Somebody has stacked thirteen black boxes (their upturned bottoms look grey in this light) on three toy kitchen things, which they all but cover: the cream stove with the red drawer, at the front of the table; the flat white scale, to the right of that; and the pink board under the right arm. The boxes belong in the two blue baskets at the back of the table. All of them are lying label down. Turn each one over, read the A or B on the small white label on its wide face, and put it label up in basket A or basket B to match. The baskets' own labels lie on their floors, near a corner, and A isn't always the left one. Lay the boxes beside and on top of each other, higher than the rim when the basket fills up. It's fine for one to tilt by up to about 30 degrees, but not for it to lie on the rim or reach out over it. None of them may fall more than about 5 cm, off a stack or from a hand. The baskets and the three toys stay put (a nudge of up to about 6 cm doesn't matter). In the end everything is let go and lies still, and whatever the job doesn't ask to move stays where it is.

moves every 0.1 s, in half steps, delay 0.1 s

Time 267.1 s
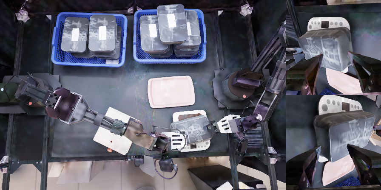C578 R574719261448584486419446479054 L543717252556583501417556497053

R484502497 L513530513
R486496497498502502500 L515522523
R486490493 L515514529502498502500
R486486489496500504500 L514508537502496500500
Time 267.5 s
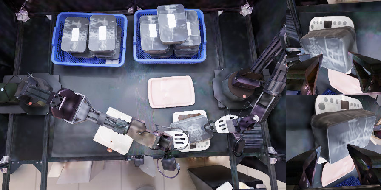C578 R572719261447584487419446479054 L545716253556583501417556498053

R486486489496500504500 L514510537502496498500
R484484491496500506500 L518508539
R484484489496500506500 L520504543504496496500
R484484493498502506500 L520502543504494496500
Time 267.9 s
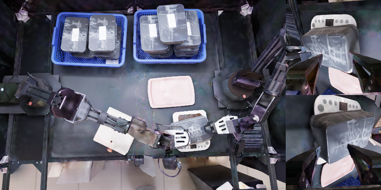C578 R572719261447584486419446479055 L546716254557582500418557497053

R484482491496502506500 L518506543504496498500
R484486493498502506500 L518506545504496498500
R484486493 L518508545504494498500
R484486491 L518506543504496498500
R484484493496500506500 L518508543504496498500
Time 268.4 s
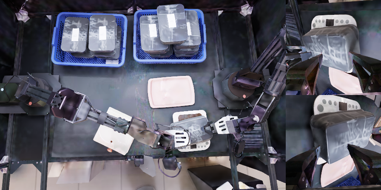C578 R572719261447584486419445479055 L546715253557582500418557497053

R484484493496500506500 L518508545504494498500
R486484493 L518510545504494498500
R486486495 L520510547504496498500
R484484493496500504500 L518510545504496498500
R486486495 L518510545504494498500
R484484493496502504500 L520510545504496498500
R480486493496502504500 L522512547504496498500
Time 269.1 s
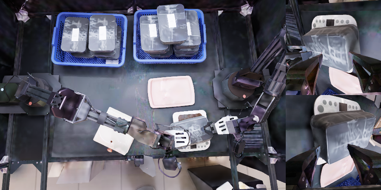C578 R572719260447584486419445479055 L546715253557582500418557497053

R478474493496502506500 L522504547504494498500
R478464497498502506500 L520496547504494498500
R476450497498504506500 L518484549504494498500
R474440497496504506500 L516476549504494498500
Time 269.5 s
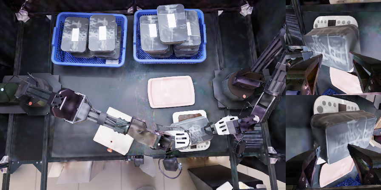C578 R572717260448584486419446478056 L546713253557582500418557497054

R468428499494504506500 L512460553504494498500
R464418500494504506500 L508444552504494498500
R452406502494502508500 L498424552504492496500
R442402501494500508500 L486410551504490494500
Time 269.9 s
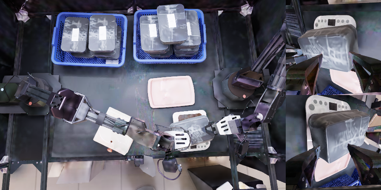C578 R570708260448584485419446477056 L544708252555584501416555497054

R426406505496500508500 L472410551504486494500
R414412508496500506500 L460424554506484494500
R406424508494498506500 L452444554506484496500
R404436506494498508500 L450458554506484496500
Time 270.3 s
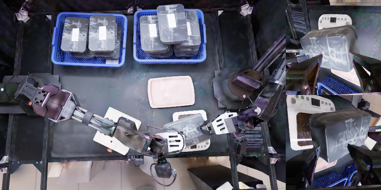C578 R560695261448584483421445473056 L535694251555583502417555493054

R422452501492498508500 L468476553506486496500
R422458499492496508500 L468486551506486496500
R414458498494494508500 L460492552506484498500
R422460497492498508500 L470494553508486498500
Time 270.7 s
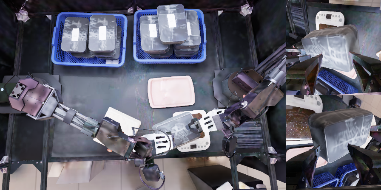C578 R548690262449584481422446469056 L524688251555583505418556488054

R418464496492496508500 L468498551508486498500
R410464496492494508500 L460500548508486498500
R420464496492496508500 L470502549508486498500
R418464496492496510500 L468504551508486498500
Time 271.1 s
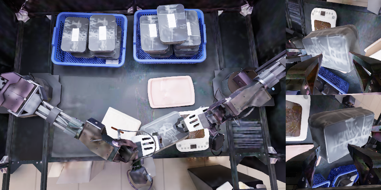C578 R536689263450584479423446466056 L513685250555583507418555484054

R410466494492494510500 L458510550510484498500
R420466492490496510500 L470510551510486498500
R416468492492494510500 L468514551510486500500
R408468490492492510500 L458518548510484500500
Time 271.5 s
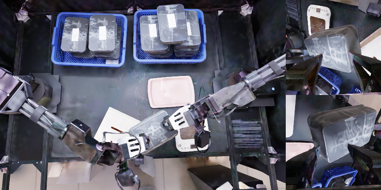C578 R524688264452585478424447462056 L503684250555583509420556479054

R420468490490494510500 L470518551510486500500
R420466488489494512500 L466518551512486501500
R413470486491492512500 L458524550512484501500
R425468487489494512500 L468524549514486501500
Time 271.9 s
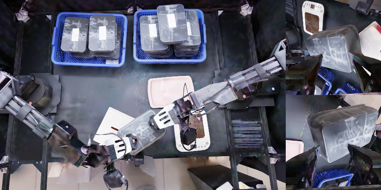C578 R512689265453585475426447458056 L492684249555583511421555475054

R423468487490494510500 L468526547514486501500
R415468482490492510500 L458528546512484503500
R429470483490494510500 L470526545512486501500
R429472483490494510500 L468532547514486501500
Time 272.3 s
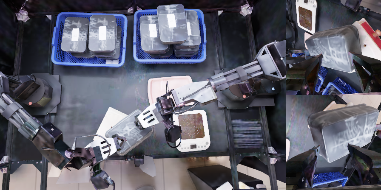C578 R500690266454585473428447455056 L481685249554583513422555471054

R423472479492492510500 L460534544514486501500
R435470477491492512500 L472532545514486503500
R441474477490492510500 L480534545514488503500
R447474474490492510500 L484536543516488503500
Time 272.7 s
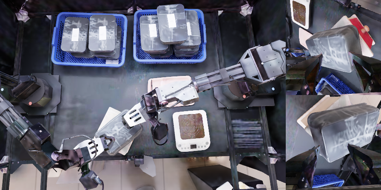C578 R490693267456585471430447452056 L471687249553584515423555467054

R449474472490494510500 L484534541516488501500
R465466468489496512500 L498530542516490501500
R474466465489496512500 L504530542516492501500
R476466465489496512500 L506532540514492501500
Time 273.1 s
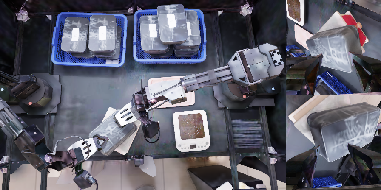C578 R483695268457585470431447450056 L465689249552584517424554465054

R474468465489496512500 L506534540514492501500
R474466465489496512500 L510532540514492501500
R477460467491496512500 L512530541514492501500
R482460465489496512500 L516532541516494501500
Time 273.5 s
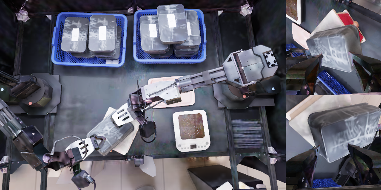C578 R480698268457585470431448449056 L463691248551584518424554463054

R486466463489496512500 L518534543516494501500
R486464463489496512500 L518534541516494501500
R488460463489498512500 L522530543516492501500
R490460464491498512500 L522526543516494501500
